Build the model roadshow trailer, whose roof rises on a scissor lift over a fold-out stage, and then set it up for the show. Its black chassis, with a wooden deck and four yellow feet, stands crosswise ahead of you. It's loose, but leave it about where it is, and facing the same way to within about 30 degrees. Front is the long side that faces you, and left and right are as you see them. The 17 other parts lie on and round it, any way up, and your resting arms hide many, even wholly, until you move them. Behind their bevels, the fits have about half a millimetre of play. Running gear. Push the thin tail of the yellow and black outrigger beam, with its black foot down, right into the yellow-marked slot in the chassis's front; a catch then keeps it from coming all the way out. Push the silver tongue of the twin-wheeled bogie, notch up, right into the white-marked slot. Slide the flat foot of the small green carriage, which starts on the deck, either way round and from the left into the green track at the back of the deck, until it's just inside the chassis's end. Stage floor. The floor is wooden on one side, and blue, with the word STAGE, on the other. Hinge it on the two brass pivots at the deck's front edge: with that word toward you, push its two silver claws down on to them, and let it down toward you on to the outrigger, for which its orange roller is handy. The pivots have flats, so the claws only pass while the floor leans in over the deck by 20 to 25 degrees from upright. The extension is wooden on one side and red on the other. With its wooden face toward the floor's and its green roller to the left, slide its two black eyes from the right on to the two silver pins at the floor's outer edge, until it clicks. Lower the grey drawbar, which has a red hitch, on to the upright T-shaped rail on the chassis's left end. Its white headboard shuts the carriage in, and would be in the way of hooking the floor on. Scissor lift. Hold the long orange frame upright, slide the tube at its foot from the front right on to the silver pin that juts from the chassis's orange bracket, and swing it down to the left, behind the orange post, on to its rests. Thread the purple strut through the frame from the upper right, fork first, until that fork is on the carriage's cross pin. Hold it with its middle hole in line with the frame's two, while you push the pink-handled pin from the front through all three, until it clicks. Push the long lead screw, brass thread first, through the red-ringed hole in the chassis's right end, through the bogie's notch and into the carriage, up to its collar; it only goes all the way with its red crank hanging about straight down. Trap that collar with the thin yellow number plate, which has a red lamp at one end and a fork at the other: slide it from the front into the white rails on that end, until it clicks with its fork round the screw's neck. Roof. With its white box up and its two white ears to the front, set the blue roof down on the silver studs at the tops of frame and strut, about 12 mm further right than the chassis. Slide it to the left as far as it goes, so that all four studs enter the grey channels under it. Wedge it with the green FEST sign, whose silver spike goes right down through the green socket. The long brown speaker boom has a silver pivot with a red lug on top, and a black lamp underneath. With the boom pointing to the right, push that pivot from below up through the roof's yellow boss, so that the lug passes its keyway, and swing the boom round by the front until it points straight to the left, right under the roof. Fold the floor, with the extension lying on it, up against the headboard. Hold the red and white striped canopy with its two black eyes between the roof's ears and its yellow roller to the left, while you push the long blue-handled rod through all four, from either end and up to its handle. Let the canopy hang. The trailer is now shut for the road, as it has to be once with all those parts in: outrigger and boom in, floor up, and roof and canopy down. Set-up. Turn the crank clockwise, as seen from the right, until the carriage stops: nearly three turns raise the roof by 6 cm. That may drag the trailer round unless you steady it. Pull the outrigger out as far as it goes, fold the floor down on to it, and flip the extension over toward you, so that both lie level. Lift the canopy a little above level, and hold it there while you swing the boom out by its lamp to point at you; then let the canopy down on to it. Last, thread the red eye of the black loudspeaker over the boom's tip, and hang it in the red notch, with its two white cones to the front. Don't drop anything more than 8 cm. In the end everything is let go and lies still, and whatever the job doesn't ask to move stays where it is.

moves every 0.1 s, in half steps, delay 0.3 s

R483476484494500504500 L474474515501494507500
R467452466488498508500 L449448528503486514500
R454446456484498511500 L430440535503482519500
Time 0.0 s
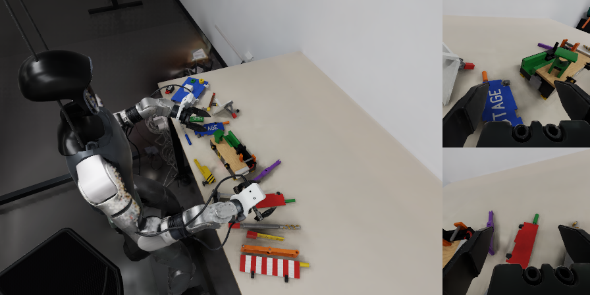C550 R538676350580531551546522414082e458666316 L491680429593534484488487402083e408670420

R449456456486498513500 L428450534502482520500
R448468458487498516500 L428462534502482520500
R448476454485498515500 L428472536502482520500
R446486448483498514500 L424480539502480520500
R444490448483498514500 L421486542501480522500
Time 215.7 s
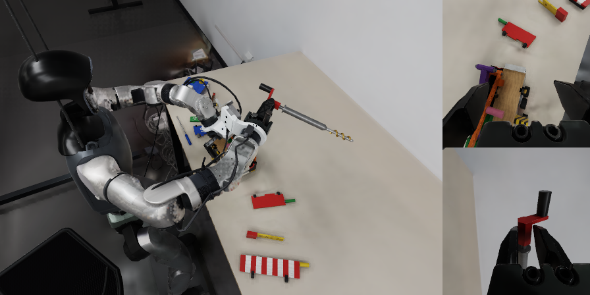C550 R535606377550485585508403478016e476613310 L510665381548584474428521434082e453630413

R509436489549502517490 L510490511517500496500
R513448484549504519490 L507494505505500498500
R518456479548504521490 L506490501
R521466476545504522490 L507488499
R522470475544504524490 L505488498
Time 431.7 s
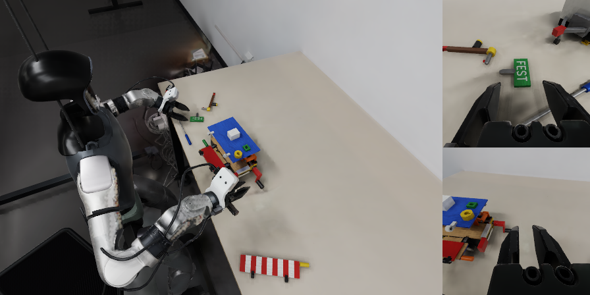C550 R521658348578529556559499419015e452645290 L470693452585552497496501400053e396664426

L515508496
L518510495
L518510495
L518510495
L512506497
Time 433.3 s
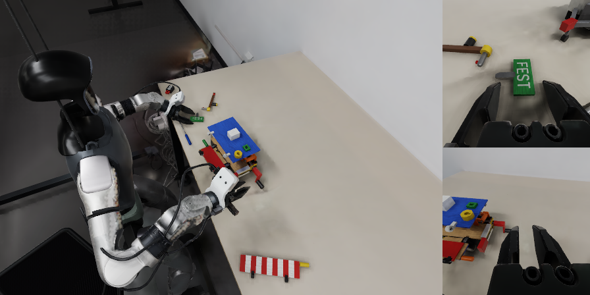C550 R521658348578529556559499419015e452645290 L475696452585553497496501400053e401665426

L500500500500500500476
L500500500500500500476
L500500500500500500476
L498472499
L498444499
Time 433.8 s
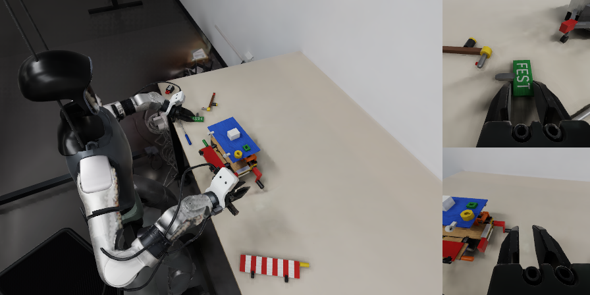C550 R521658348578529556559499419015e452645290 L475696452585553497496501400025e401665426

L499450502
L500472500
L499494502
L499494502
L498496504
L498494504
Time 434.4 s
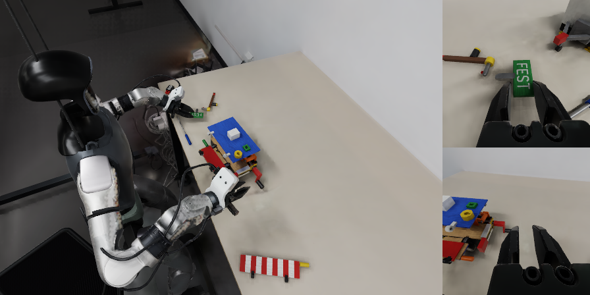C550 R521658348578529556559499419015e452645290 L475690452584553497495502400025e400663427

L499496502
hold
hold
hold
hold
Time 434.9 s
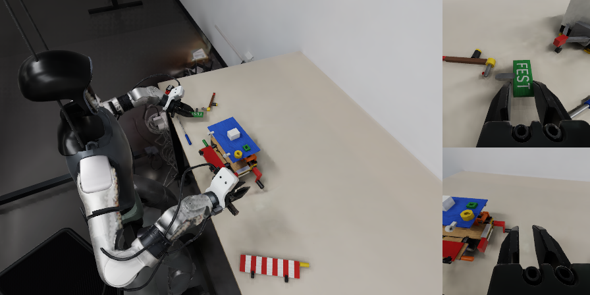C550 R521658348578529556559499419015e452645290 L475689452585553497496502400025e400663427

R499498508498498488540 L512480481493508497490
R497496516497498477540 L524460460488516493490
R496496524495496472540 L531448448484522491490
R492492529496494470526 L532446442482524490490
R488488534496492470513 L533448440480526491490
R485482535496490470500 L527454442482524492490
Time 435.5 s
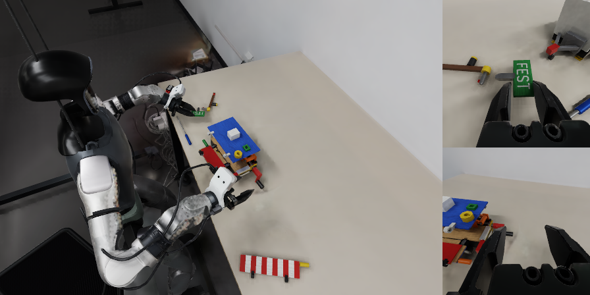C550 R521658349580522556559493419060e451647291 L478684448586550489489497401025e401662428

R479480539496490468500 L525454441481524494490
R475476542497490466500 L526450439479524493490
R475476542500490470500 L524456445481522494490
R470472544500488470500 L522456444479524493490
R464470548501486468500 L524452439477526492490
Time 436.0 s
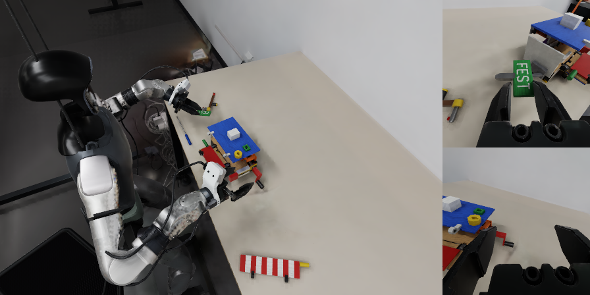C550 R518655356580506560559477423072e450652293 L484672436586541469472485405025e407661430

R466474542501488472500 L522458449479522493490
R459470543502488470500 L520462448477522497490
R453466547502486466500 L522456444476524496490
R458470543502486470500 L520462450479522498490
R451468542504486471500 L520462448477524497490
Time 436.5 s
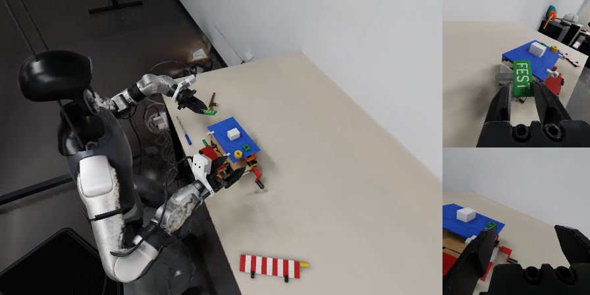C550 R512649364574488566558463427072e450656296 L490661425581529449455474415025e415659432

R443464545505486469500 L522458444476526496490
R450468539505488474500 L519464451479522498490
R468468545503490477500 L518464449479524498490
R482466551503490482500 L521458442477526499490
R487474545501492487500 L518464449479524498490
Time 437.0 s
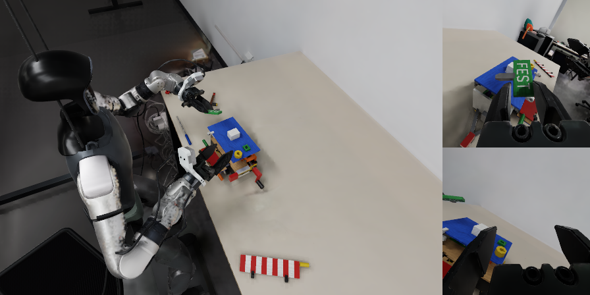C550 R503643372564471571554452431072e452658299 L495651415572517433441464428025e424656431

R492494525500496496500 L517468446480524500490
R493504510 L518466438480528500490
R495500507 L516468444483526499490
R495498507 L511476444484526502490
R495498507 L510478441484526502490
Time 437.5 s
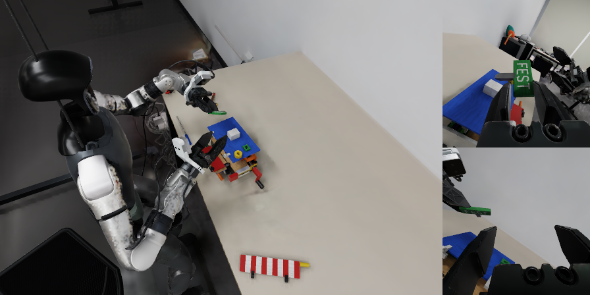C550 R502639378560466572553449432072e455660302 L498644405561506421430456443025e431654429

R493498506 L511476435485526500490
R494500504 L507486459491518500490
R495498502 L503490464496516500490
L501490463496516500490
L502490460496516500490
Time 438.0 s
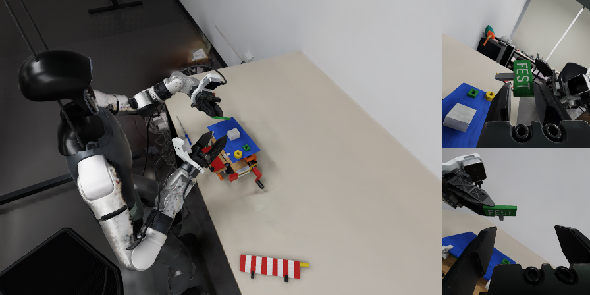C550 R501639378560466573553449432072e455660302 L501640395548497412423450460025e438651425

L503492464496514500490
L500492470498512499490
L499492471498512499490
L501492472498512499490
L501492472498512499490
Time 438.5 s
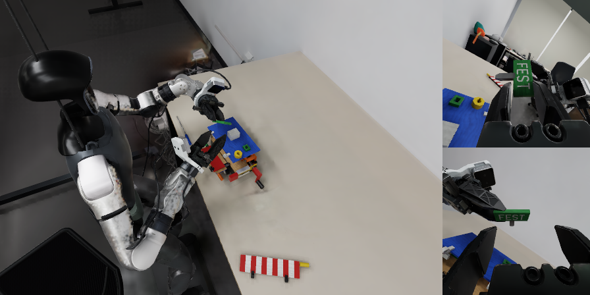C550 R501639379560466573554449432072e455660302 L501639390541495409421448468025e441649423

L500494474498510499490
L500496480501506498490
L500496485
L501496487
L501496487
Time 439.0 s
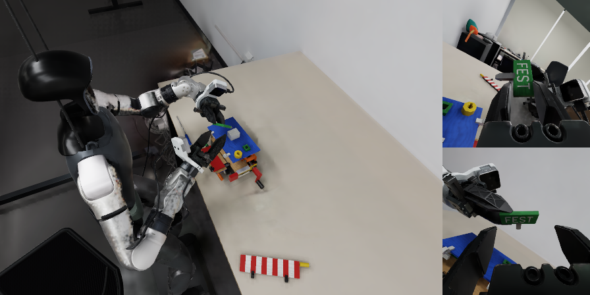C550 R501639379560466573554449432072e455660302 L501638386536493407420447473025e443649422

L498496488
L498496488
L500496491
L501496494
hold
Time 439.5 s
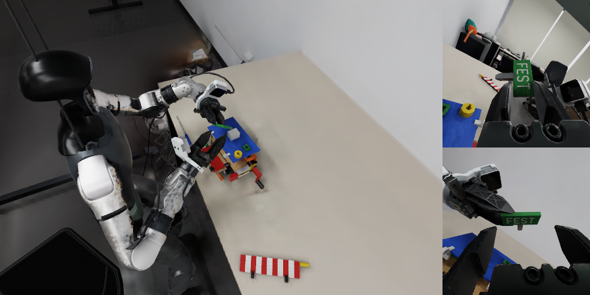C550 R501639379559466573554449432072e455660302 L501638385535493407419448473025e443648421

hold
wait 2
R507496509
R513492516498500499500
R516494518
R517500516
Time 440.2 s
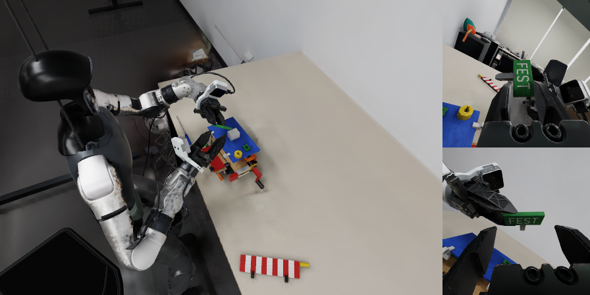C550 R501637379559465573553449432072e456660303 L501638385535493406419448474025e444648421

R512502512
R510502511
R510500511
R512498512
R512500512
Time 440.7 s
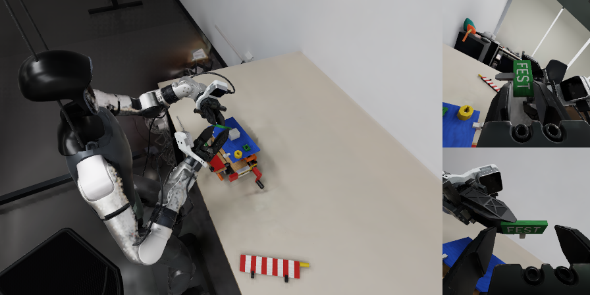C550 R504636382559465573553448433072e459660306 L501638385535493406419448474025e444648421

R509502508
R507502505
R504502502
hold
hold
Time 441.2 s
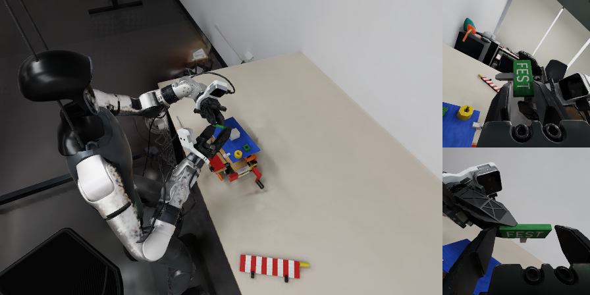C550 R505636384559466573553448433072e460660308 L501638385535493406419448474025e444648421

hold
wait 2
R502500501501500498460
R502500501501500498460
R500498500501500498460
R498498499501500498460
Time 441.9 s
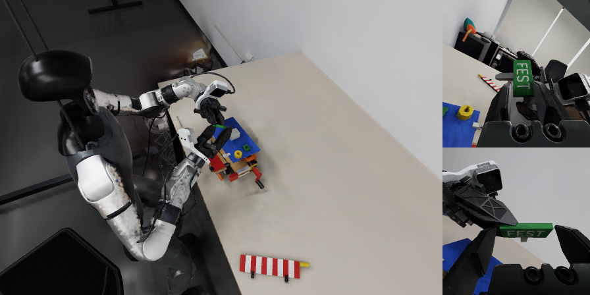C550 R505636384559466573553449433057e460660308 L501638385535493406419448473025e444648421

R498498499501500498460
R498498499501500498460
hold
hold
hold
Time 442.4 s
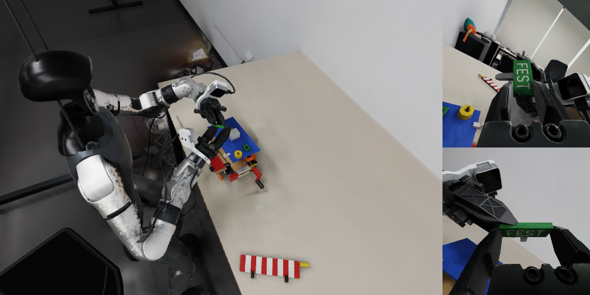C550 R506636384559466573553449433055e460661308 L502638385535493406419448473025e444648421

hold
L499502502500500500518
L500502500500500500518
L500502500500500500515
R502504501
R502504501
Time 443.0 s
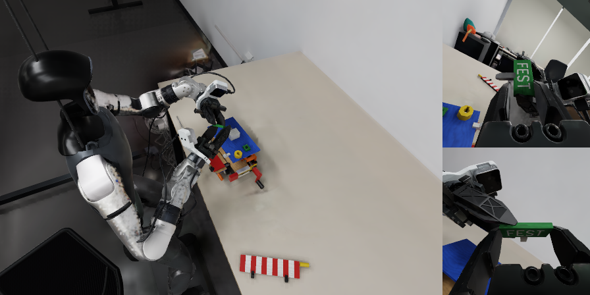C550 R505635384559465573553449433055e460661308 L501637385535493406418448474040e444648421

R502504501
hold
L496502514
L492502523
L490504528
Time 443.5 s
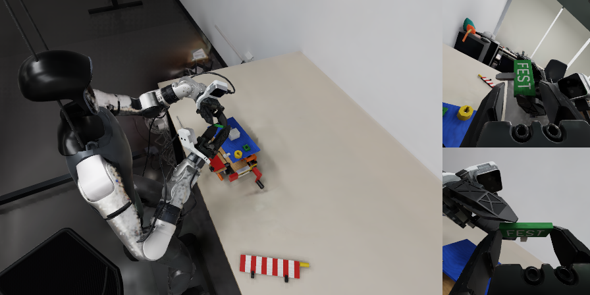C550 R505636384559465573553449433055e460661308 L501638385534493406418449474042e443648421

L492504525
L494502519
L495502517
L495502517
L494504519
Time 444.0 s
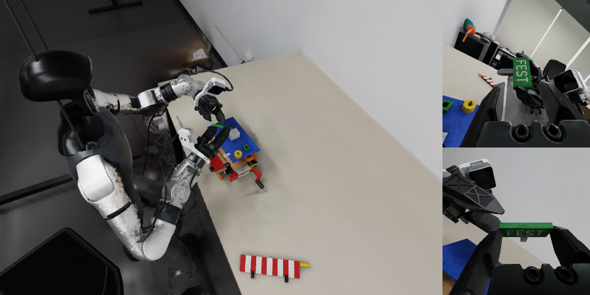C550 R505636384559465573553449433055e460661308 L500638389534493406418448474042e442648423

L495504515
L498504510
L500502504
L500502504
L500502504
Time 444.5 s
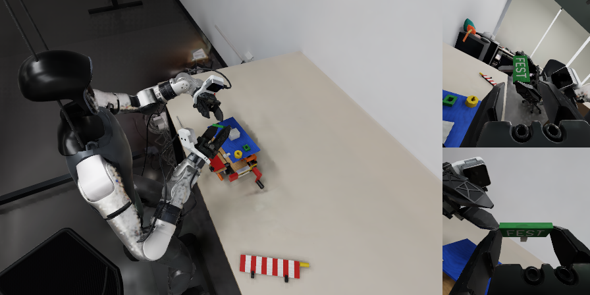C550 R505636384559465573553449433055e460661308 L498638392534493406418448474042e441647424

hold
hold
hold
R530496491503512508490 L515516515508490506540
R558494482508524517490 L529534530515480511540
R554494482508520517490 L526530525513482510526
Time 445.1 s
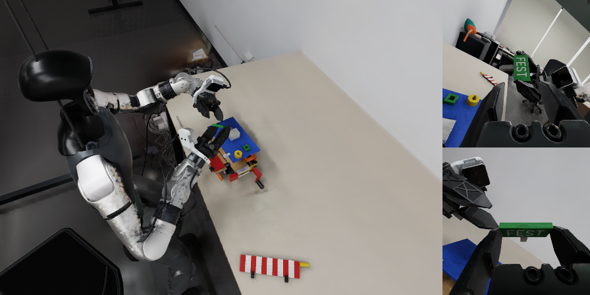C550 R505636384559465573553449433055e461661309 L498638392534493406418448474042e441647425

R558498477507524518490 L526530526516482509508
R568498475510528522490 L529536534519478511500
R575500472511532529490 L534546547525472513500
R574508469511532531490 L532548551524472515500
R567516472509528534490 L531546555526472516500
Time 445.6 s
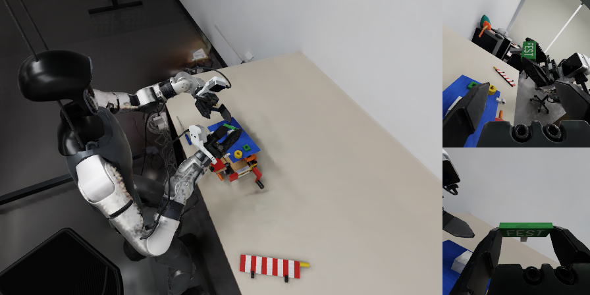C550 R517635381574469560546459422055e463661313 L503645398547506412427446458082e441646426

R560520476510526537490 L527546558526472516500
R551526483509522539490 L516530538518482508500
R544532489509520541490 L507514518509490504500
R531536498505516544490 L503500503
R524538506504512545490
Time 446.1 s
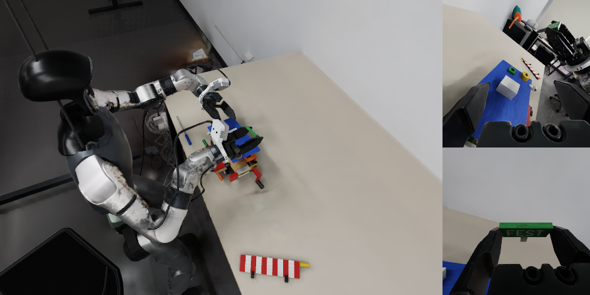C550 R530638376590486541537476410055e467661321 L509655409561527425444448436082e441644427

R509542515502506546490 L503496499
R501544522500502546490 L502496501
R485542535498494545490
R475540542496488544490
R466532544494484539490
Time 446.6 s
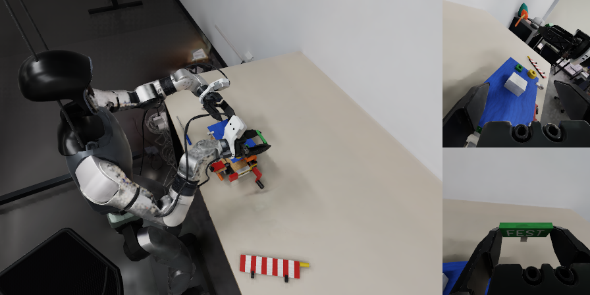C550 R535646377593515532534491406055e471659332 L509656410562528427445449434082e441644427

R465522541494482530490
R467518536492484523490
R475510528494486515490
R482512523496488509490e506490501
R487512516498492506490e507496490
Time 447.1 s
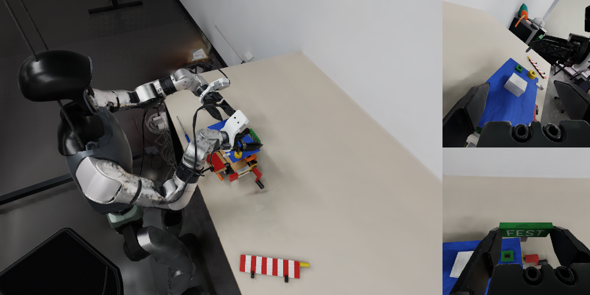C550 R529653386582541539543499410055e473656340 L509656410562528427445449434082e441644427

R488512519500492504490
R487516520500492504490
R490516513498494504490
R490516513498494504490
R491512511499494502490
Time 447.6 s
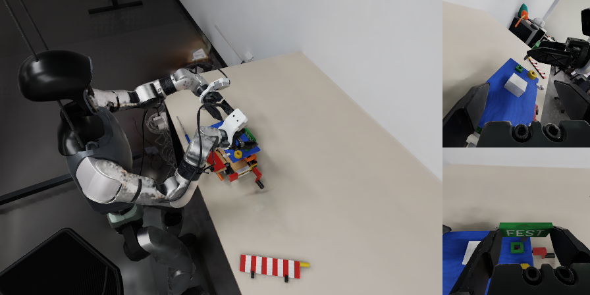C550 R527656388579546541546500411055e473656340 L509656410562528427445449434082e441644427

R493508512
R493502510
R497498507
R498500506
R498500506
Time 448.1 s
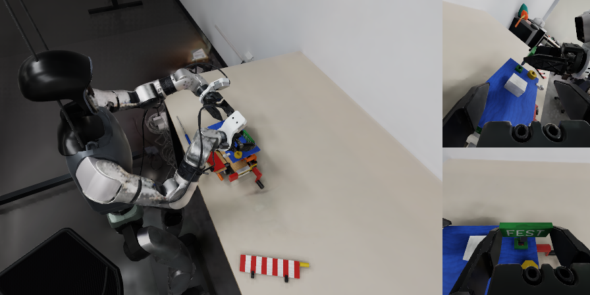C550 R526658389577547542548500412055e473656340 L509656410562528427445449434082e441644427

R498498506
hold
hold
hold
R499502502
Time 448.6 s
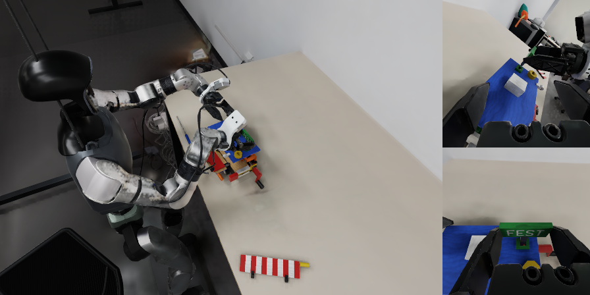C550 R526658389577547543548500413055e473656340 L509656410562528427445449434082e441644427

R497506501499500502490
R498508499
R499512497
R499514497
R501514498
R500514500
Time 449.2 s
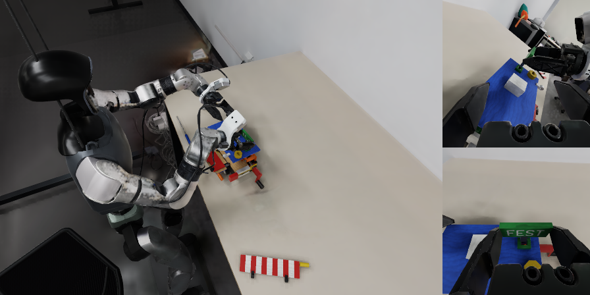C550 R525659390577548543549500413055e472657340 L509656410562528427445449434082e441644427

R503514499
R501516498
R500518500
R500520500
R500518500
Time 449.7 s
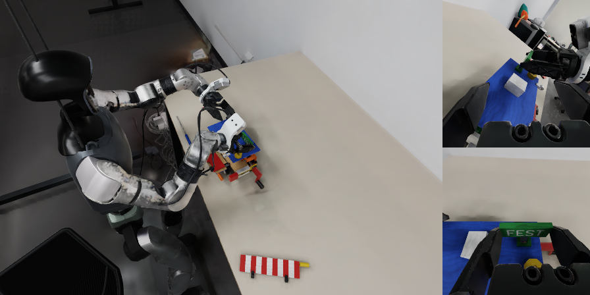C550 R526662389577548543549500413055e471658339 L509656410562528427445449434082e441644427

R500514500
R500512500
R500514500
R500512500
R500506500
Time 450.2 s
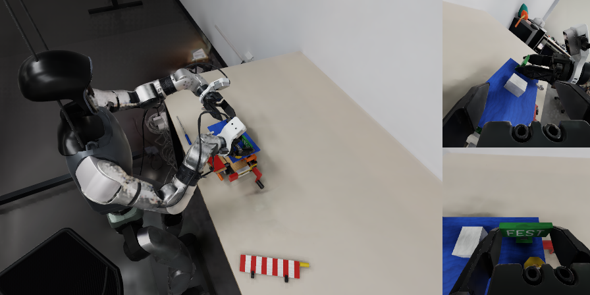C550 R526665390577548543549500413055e471659338 L509656410562528427445449434082e441644427

hold
hold
hold
R500502500499500502514
R500502500500500500513
R500502500500500500511
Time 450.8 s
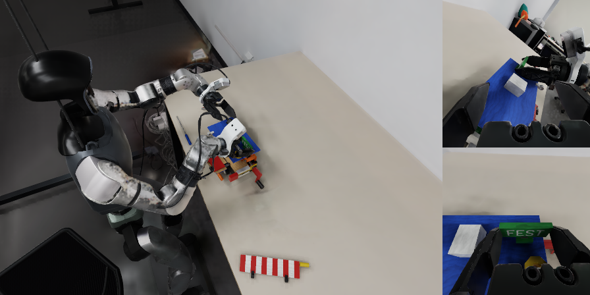C550 R526666390577548543549500413055e470660337 L509656410562528427445449434082e441644427

hold
hold
hold
hold
R489494495
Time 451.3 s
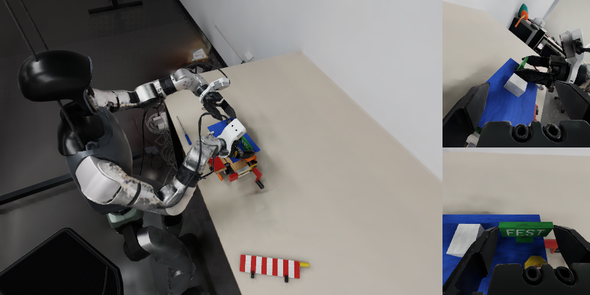C550 R526666389577548543549500413067e470660337 L509656410562528427445449434082e441644427

R482488490
R477488488
R483492493
R487494494
R487494494
R485494494
R483494493
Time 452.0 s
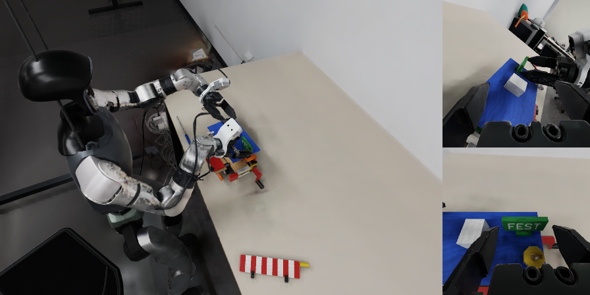C550 R523664388577547542548499412067e469661337 L509656410562528427445449434082e441644427

R483494493
R487496494
R493500497e504496491
R496504500e507496490
R497504503
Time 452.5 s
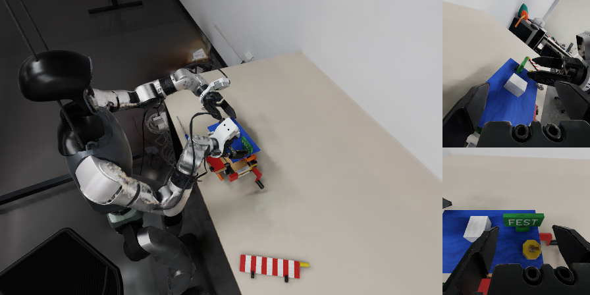C550 R520662386578547542548499412067e468662337 L509656410562528427445449434082e441644427

R494506504
R497506501
R498504499
hold
hold
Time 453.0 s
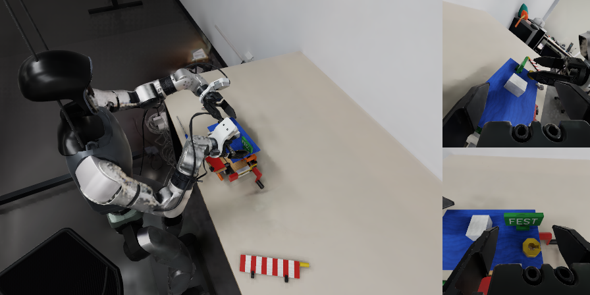C550 R520662386577547543549500413067e469661336 L509656410562528427445449434082e441644427

hold
hold
R506500470501502503500
R512500442505502504500
R514494423509502504500
R508490451510500502500
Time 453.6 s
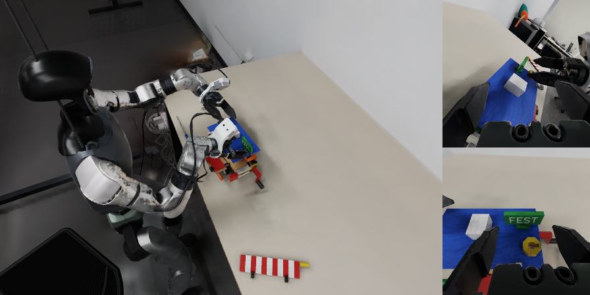C550 R520663383577549542548500412067e469662333 L509656410562528427445449434082e441644427

R505488452510500498500e495496441
R506492441511500496500e488496427
R508492427511500494500
R504486460513496495500
R505480454509496489500
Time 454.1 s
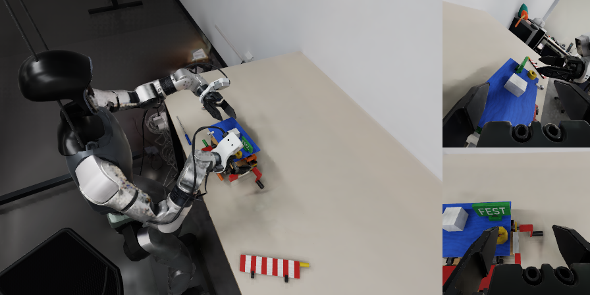C550 R522664369577548541546503411067e467662323 L509656410562528427445449434082e441644427

R505480448506496485500
R506480435505498483500
R507476449507496483500
R507476464506498485500
R506474470505496485500
